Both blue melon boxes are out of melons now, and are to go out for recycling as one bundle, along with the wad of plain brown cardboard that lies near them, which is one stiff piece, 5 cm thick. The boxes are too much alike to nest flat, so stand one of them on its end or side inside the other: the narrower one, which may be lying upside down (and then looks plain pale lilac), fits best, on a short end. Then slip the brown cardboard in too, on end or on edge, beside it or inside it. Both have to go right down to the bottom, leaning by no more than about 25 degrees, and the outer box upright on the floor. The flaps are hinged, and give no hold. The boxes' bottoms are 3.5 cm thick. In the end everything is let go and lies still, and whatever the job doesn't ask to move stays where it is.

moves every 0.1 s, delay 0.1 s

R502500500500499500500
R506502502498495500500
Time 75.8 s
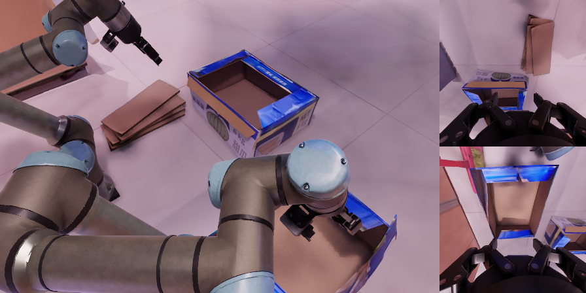C550 R558646327535589530438498578087 L443647471536588530437500577088

R513504504496489500500
R521506508494483500500
R529509510493478500500
R534513514491473500500
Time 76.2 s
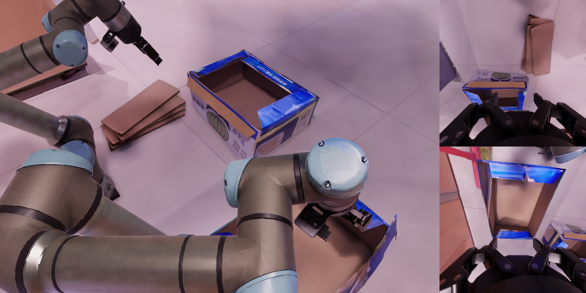C550 R563648329531590531427501568087 L443647471536588530437500577088

R538518517490469499500
R541524522490466499500
R543530526491464499500
R544536530491463500500
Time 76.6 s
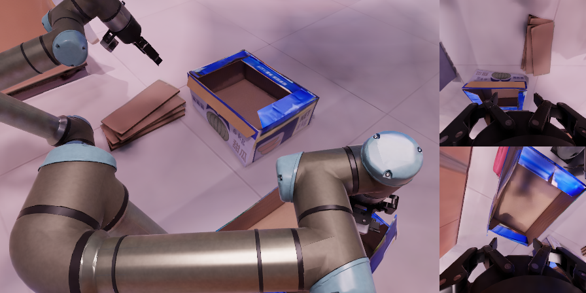C550 R579657337517594529405508530087 L443647471536588530437500577088

R542540534492462500500
R539545536492462500500
R535548537494463500500
R531549537494465500500
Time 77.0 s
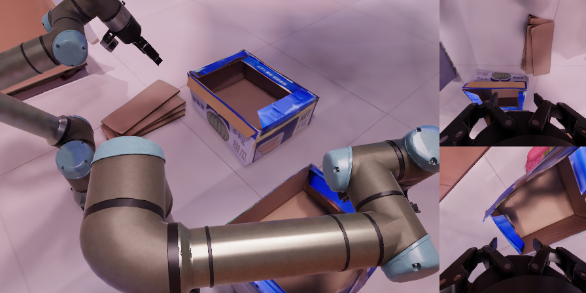C550 R591670348506596526401509488087 L443647471536588530437500577088

R526548535496468500500
R521544532496472500500
R516538526498477501500
R511529521498483501500
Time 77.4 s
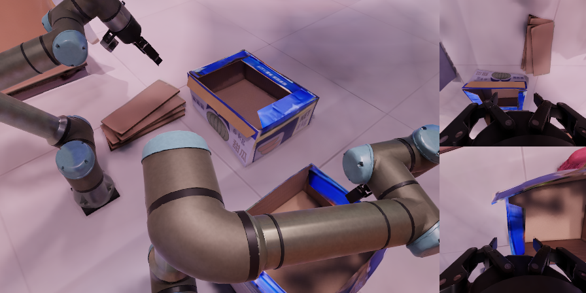C550 R600687360496598521413507451087 L443647471536588530437500577088

R507519513499489500500
R503508506499495500500
R502502502
hold
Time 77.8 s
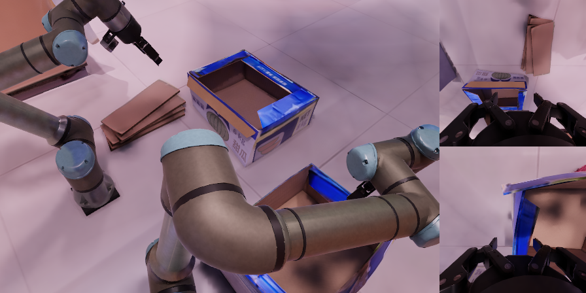C550 R602693364493598519420505440087 L443647471536588530437500577088

hold
hold
hold
R501503501500500500468
R501507502500500500468
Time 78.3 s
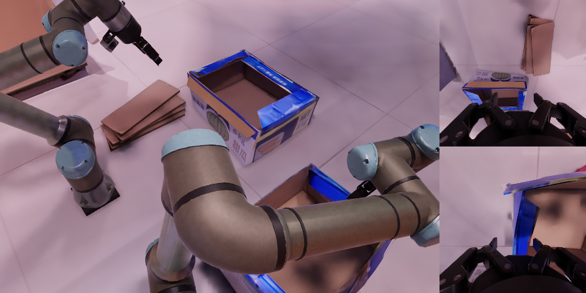C550 R602693364493598519420505440086 L443647471536588530437500577088

R501510502500500500468
R499512502500500500486
R499512502
R499512502
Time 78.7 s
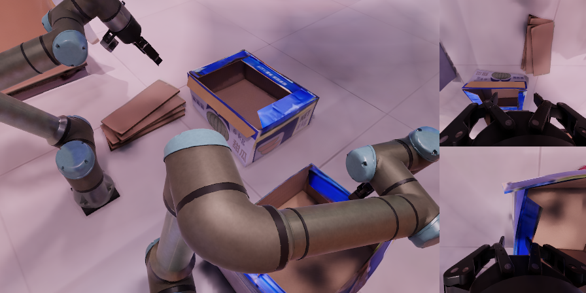C550 R603696365493598519420506440054 L443647471536588530437500577088

R500513502
R499514502
R499514503
R498513503
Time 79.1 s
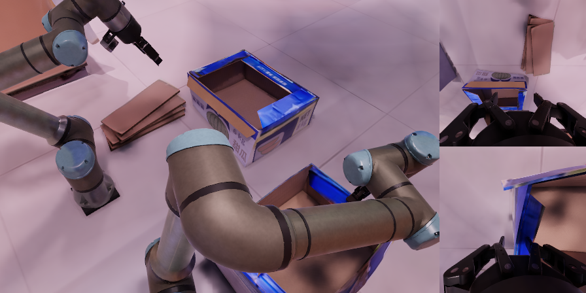C550 R603701366493598519420506440055 L443647471536588530437500577088

R499511502
R498510501
R499508501
R498508501
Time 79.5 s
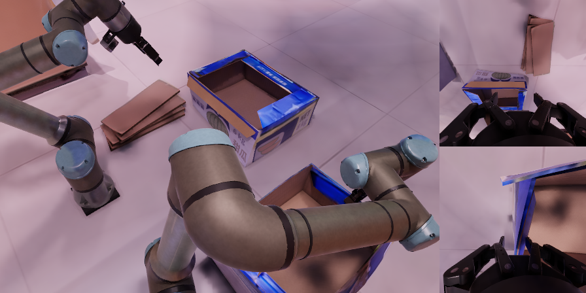C550 R603704366493598519420506440055 L443647471536588530437500577088

R499508502
R499508501
R499507501
R499506501
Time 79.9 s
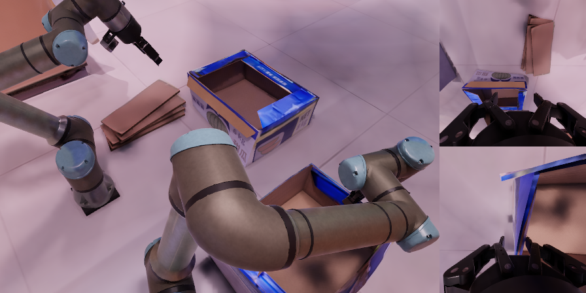C550 R602706367493598519420506440055 L443647471536588530437499577088

R499506501
R499505501
R499505500
R499504501
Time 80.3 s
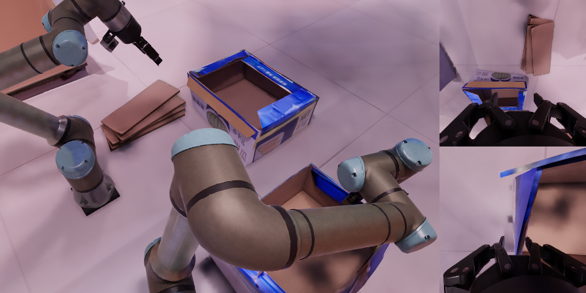C550 R602708367493598519420506440055 L443647471536588530437499577088

R499504501
R499504501
R499504500
R499504500
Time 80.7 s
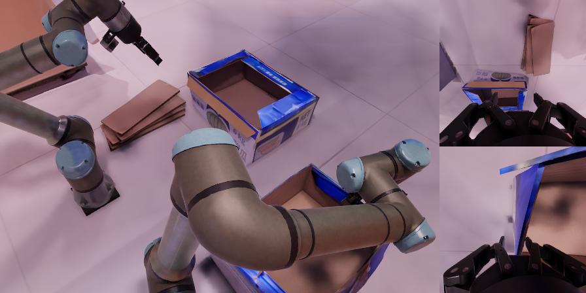C550 R602709368493598519420506440055 L443647471536588530437499577088

R499504500
R499504500
R499504501
R499504501
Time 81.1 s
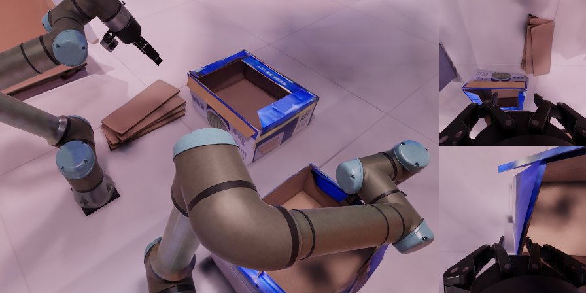C550 R602710368493598519420506440055 L443647471536588530437499577088

R499504501
R499504500
R499503500
R499502500
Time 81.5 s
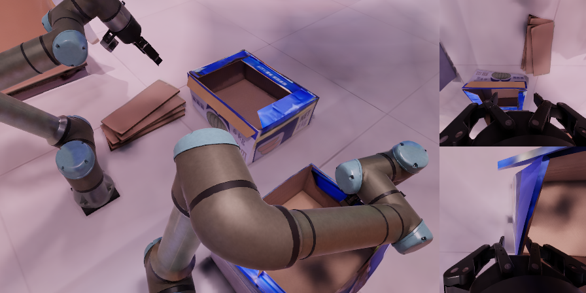C550 R602711368493598519420506440055 L443647471536588530437499577088

hold
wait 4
R500500500500501500460
R500500500500501500460
R500500500500500500460
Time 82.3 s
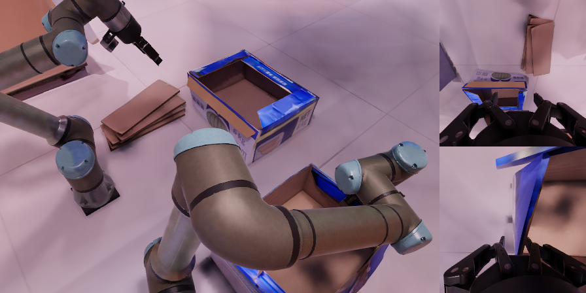C550 R602711368493598519420505440045 L443647471536588530437499577088

R500500500500500500463
R500500500500500500479
R500500500500500500480
R500500500500500500480
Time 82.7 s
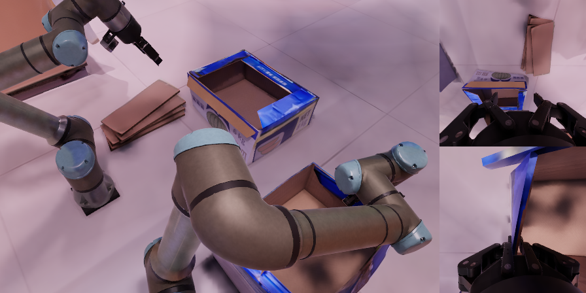C550 R602711368493598519420505441020 L443647471536588530437499577088

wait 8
R500494500501500499490
R500488500502500497490
R500482500503500496490
R501481500503500496490
R501481500503500496490
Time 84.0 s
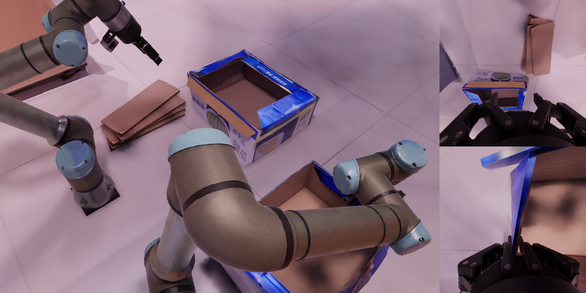C550 R602708368496598521420509441020 L443647471536588530437499577088

R501482500503500496490
R501482500503500496490
R501482500503500496490
R501487500502500497490
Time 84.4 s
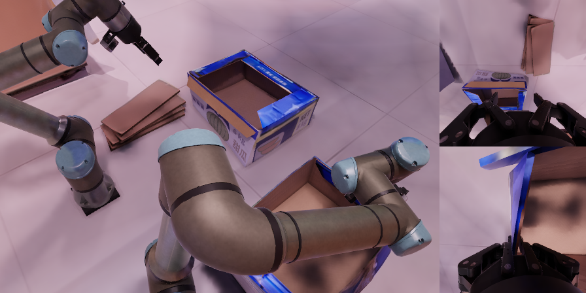C550 R602701368500597525420515441019 L443647471536588530437499577088

R501487500502500497490
R501486501502500497490
R501481501503500495490
R501481501503499495490
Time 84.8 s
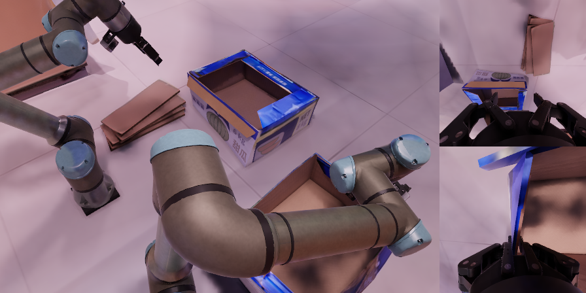C550 R602697368503596527421519442019 L443647471536588530437499577088

R501481500504499495490
R501481500504500496490
R501482500504500496490
R501487501502500497490
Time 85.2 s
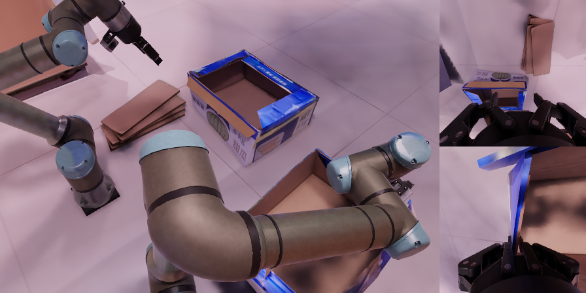C550 R602691369508595531422525442019 L443647471536588530437499577088

R501487501502500497490
R500485501502500496490
R500481501503500495490
R500482501504500495490
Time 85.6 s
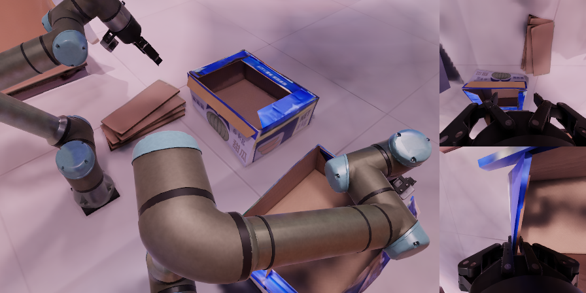C550 R602686369512594533423530443019 L443647471536588530437499577088

R501482501504500495490
R501481501504500495490
R501483501503500496490
R500484501503500496490
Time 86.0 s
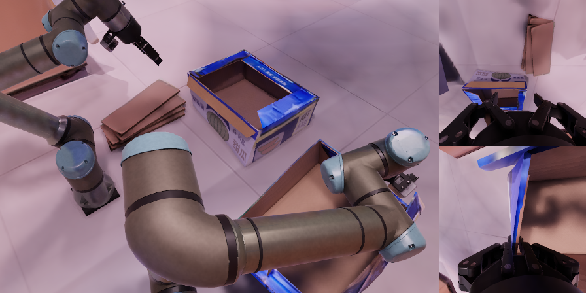C550 R602680369517591537425537445019 L443647471536588530437499577088

R500484501503500496490
R500482502504500495490
R501481502504500495490
R500481502504500495490
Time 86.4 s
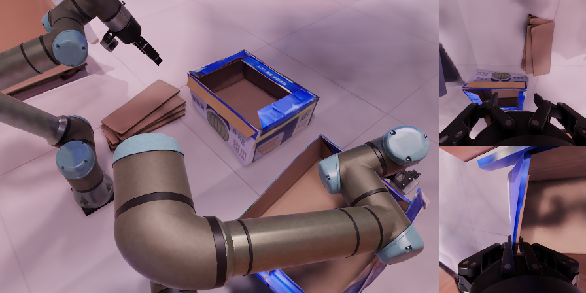C550 R602674370522588542427543446019 L443647471536588530437499577088

R500481501503500495490
R500487501502500496490
R500488501502500496490
R500486502503500496490
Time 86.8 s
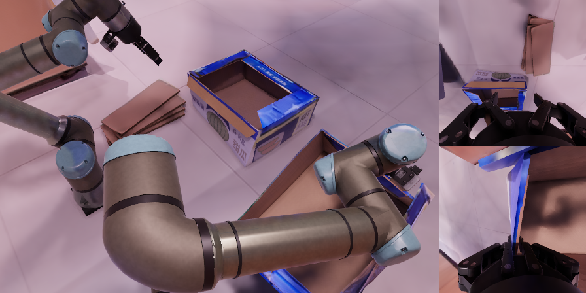C550 R602670371526586544430548448019 L443647471536588530437499577088

R500481503504500495490
R500481503504500495490
R500482502504500494490
R500483502504500495490
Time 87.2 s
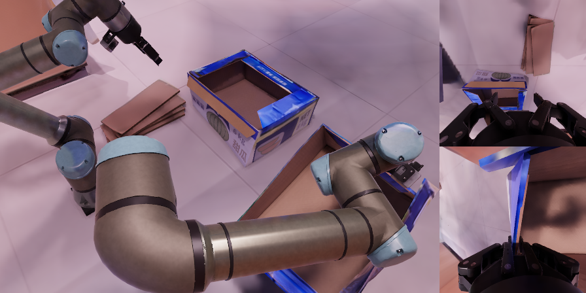C550 R602664372530583548432554450019 L443647471536588530437499577088

R500483502504500495490
R500482503504500495490
R500481503504500494490
R499481503504500495490
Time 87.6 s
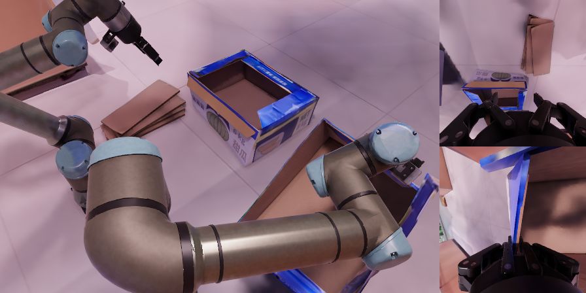C550 R602658373536578552436561453019 L443647471536588530437499577088

R499482503504500495490
R499483503504500495490
R500483503504500495490
R499482503504500495490
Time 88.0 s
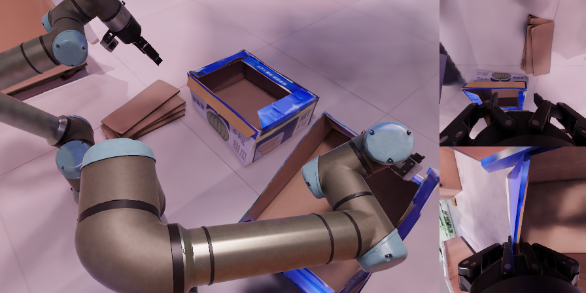C550 R602653374540573555440566455019 L443647471536588530437499577088

R499481503504501495490
R499481504504501495490
R499481504503500495490
R499482504503499495490
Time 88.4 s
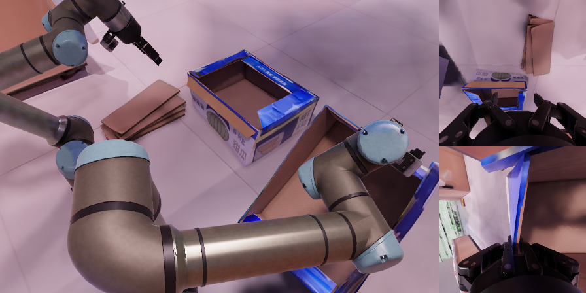C550 R602647375544569558443571459019 L443647471536588530437499577088

R499482504503500494490
R499481505504500494490
R498482505504500495490
R498482505504500495490
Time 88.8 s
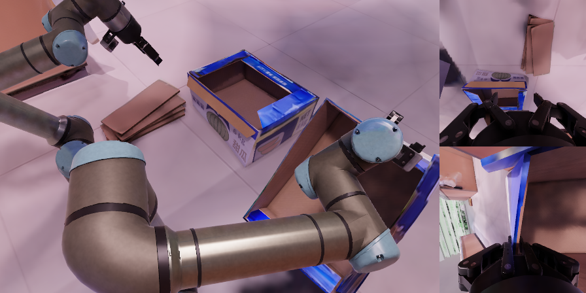C550 R602641377548563561448576462019 L443647471536588530437499577088

R498482504504500495490
R498482505504500495490
R498481505504500495490
R499482505504500495490
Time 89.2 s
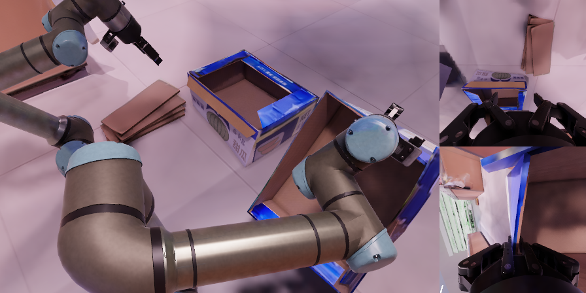C550 R601635378551558564452581465019 L443647471536588530437499577088

R498482505504500495490
R498482506504500495490
R497482506504500495490
R497481506503500494490
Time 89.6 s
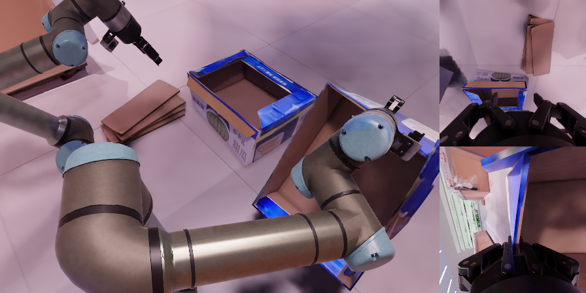C550 R601629380555551566457585470019 L443647471536588530437499577088

R498487503502500496490
R498487504502500496490
R498486504503500496490
R498481506504500495490
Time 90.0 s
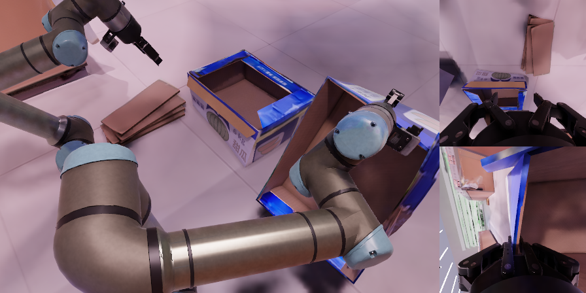C550 R600625382557547567461588472019 L443647471536588530437499577088

R498481506504500495490
R497482506504500495490
R498482506504499495490
R498487504503499496490
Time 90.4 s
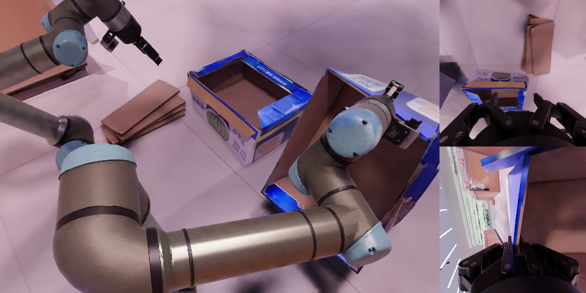C550 R599619384560540569466591476019 L443647471536588530437499577088

R499487505502500496490
R498485505502500496490
R498482507503500495490
R498482506504500495490
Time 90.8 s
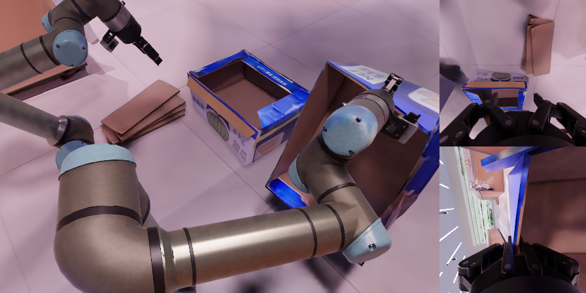C550 R599615386561536571470593479019 L443647471536588530437499577088

R498482507504500495490
R498482507504500495490
R498485505503500496490
R498486505503500496490
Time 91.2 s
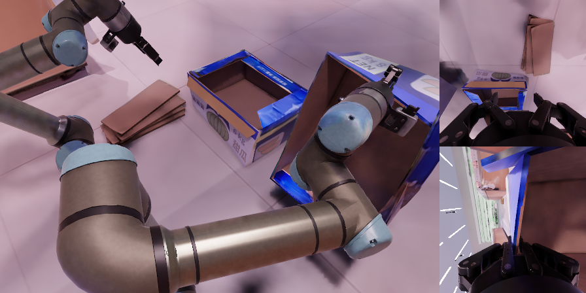C550 R598610388563529572475595483019 L443647471536588530437499577088

R498485505503500496490
R497481507503500495490
R497482507503500495490
R497482507503500495490
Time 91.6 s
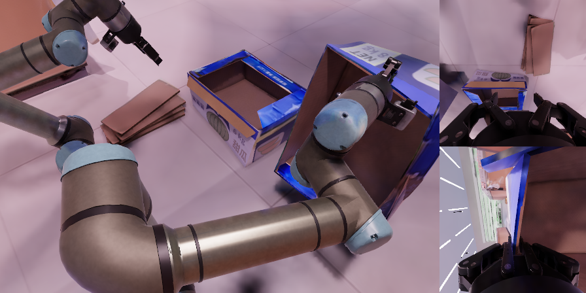C550 R597605390564524573480597487019 L443647471536588530437499577088

R498482507504500495490
R498485506503500496490
R498485506503500496490
R497485506503500495490
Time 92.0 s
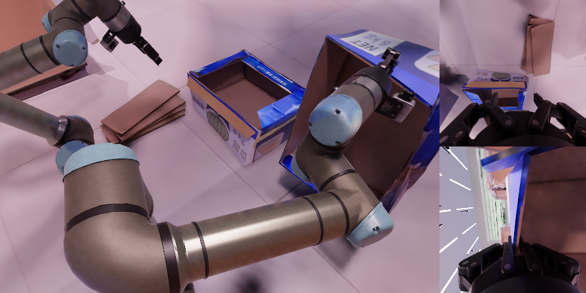C550 R597600393565518574485598490019 L443647471536588530437499577088

R497482508504500495490
R497483508503500495490
R497482508503500495490
R497482507503500495490
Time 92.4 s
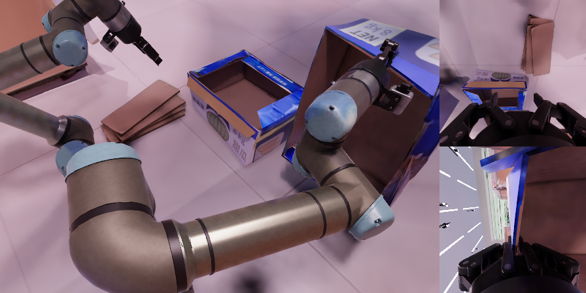C550 R596594396566511575491599494019 L443647471536588530437499577088

R497484506503500496490
R497485506503500496490
R497485507503500495490
R497483508504500495490
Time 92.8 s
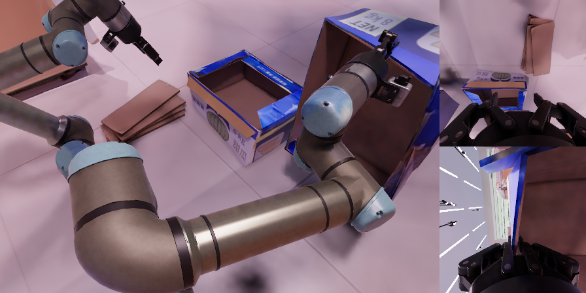C550 R595590398566506575495600497019 L443647471536588530437499577088

R496482508504500495490
R496482508504500495490
R496482508503500495490
R497484507503501496490
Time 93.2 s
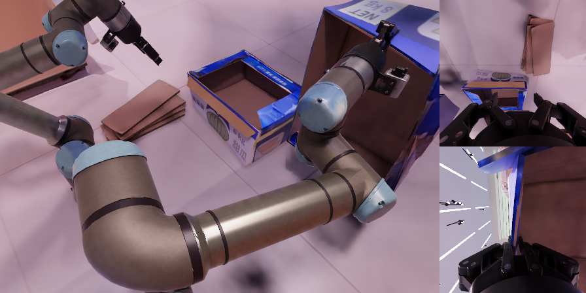C550 R594585401566499575500600502019 L443647471536588530437499577088

R498489504502501497490
R499495502
R500497500
R499497500
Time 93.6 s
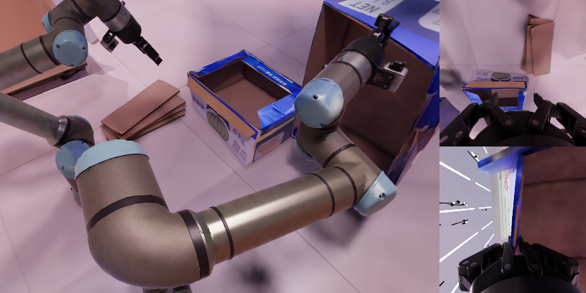C550 R593582403567495574503600504019 L443647471536588530437499577088

R499497499
R499498499
R499498499
R499498499
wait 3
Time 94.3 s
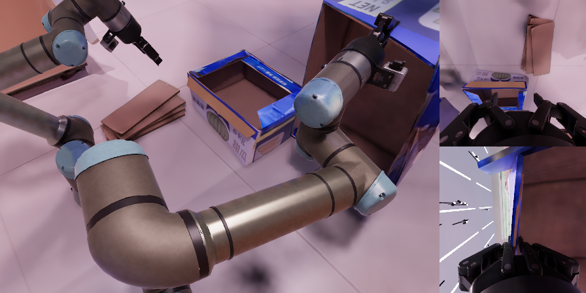C550 R593581402567495574503600504019 L443647471536588530437500577088

hold
R501499505
R502495520
R502491542
R499490566501500500490
R492490586502501500490
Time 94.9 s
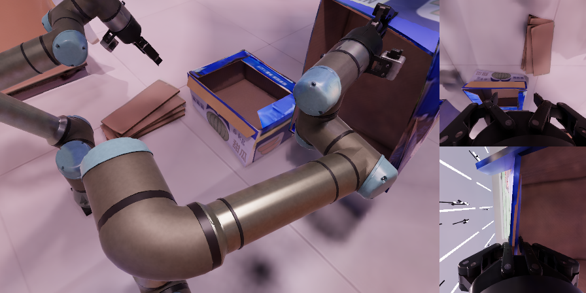C550 R593578414567494574504600504019 L443647471536588530437500577088

R480493603
R463497615502501501490
R444504620502501501490
R425511619503501501490
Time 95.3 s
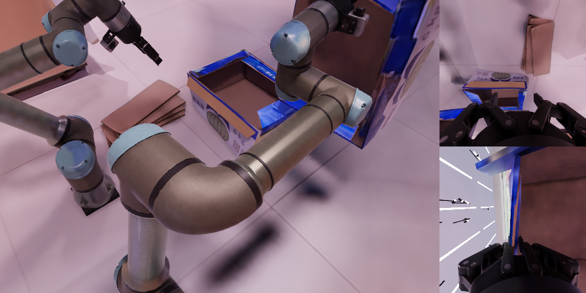C550 R585576448568492573504600507019 L443647471536588530437499577088

R410517610502501502490
R401522597502501502490
R399524579
R407525561501501502490
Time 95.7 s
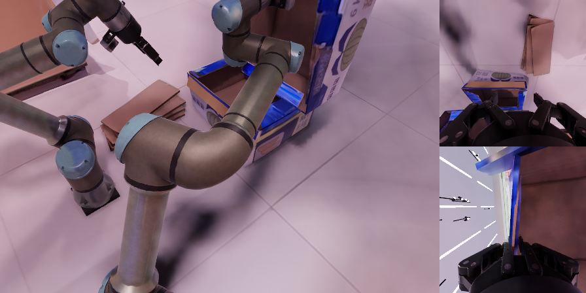C550 R553580486569491572503599510019 L443647471536588530437499577088

R424521542
R450515525
R477509511
R494505504
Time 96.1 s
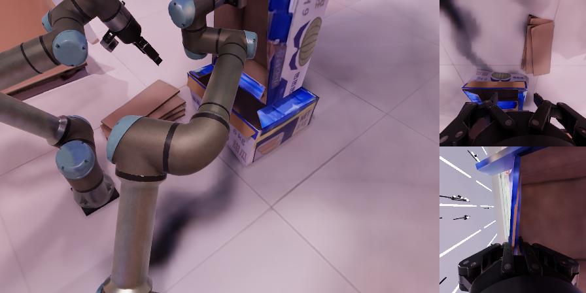C550 R528586500569491571501599511019 L443647471536588530437499577088

R500503502
R500503501
R500502501
R500502501
hold
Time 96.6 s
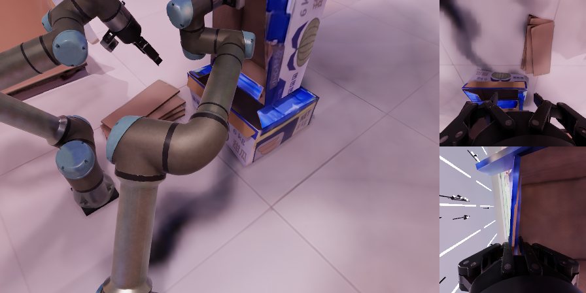C550 R527587500569491571501599511019 L443647471536588530437500577088

hold
R501511502
R505537507501500500490
R508572511502500499490
R511599510503501499490
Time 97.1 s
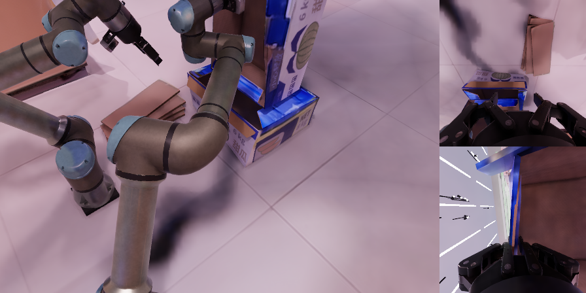C550 R528594502569490571502599512019 L443647471536588530437500577088

R509606504
R507595497502501500490
R505565495
R502531496
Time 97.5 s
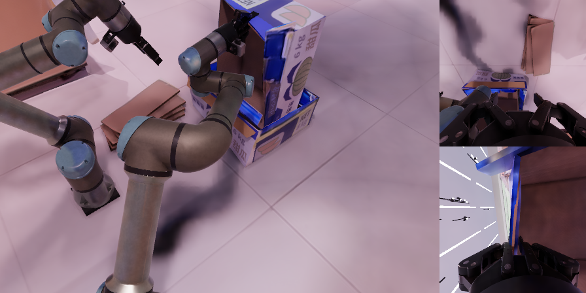C550 R531632502570488570503599515019 L443647471536588530437500577088

R501508499
hold
hold
hold
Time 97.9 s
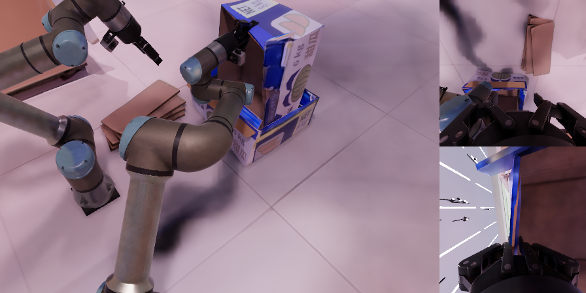C550 R531634502570488570503599515019 L443647471536588530437500577088

R500502500
R501504500
R501505500
R501506501
R501505501
R501505501
